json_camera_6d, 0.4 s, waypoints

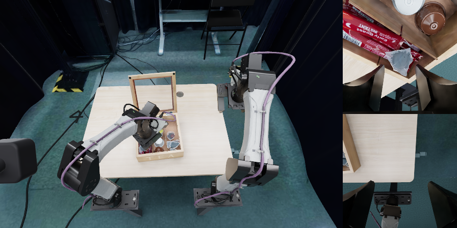R 242 -19 717, 1 14 99, 100 -2 -1, 86. L -132 145 857, 9 43 90, 66 65 -37, 50. Camera 884, -1 -56 -83
{"right": {"position": [0.242, -0.019, 0.717], "rotation": [-0.022, -0.989, 0.145, 1.000, -0.024, -0.006], "gripper": 0.086}, "left": {"position": [-0.132, 0.145, 0.857], "rotation": [0.742, -0.632, 0.225, 0.665, 0.648, -0.372], "gripper": 0.050}}

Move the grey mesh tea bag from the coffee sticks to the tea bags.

{"right": {"position": [0.242, -0.019, 0.717], "rotation": [-0.022, -0.989, 0.145, 1.000, -0.023, -0.006], "gripper": 0.087}, "left": {"position": [-0.130, 0.157, 0.877], "rotation": [0.733, -0.642, 0.225, 0.675, 0.647, -0.353], "gripper": 0.049}}
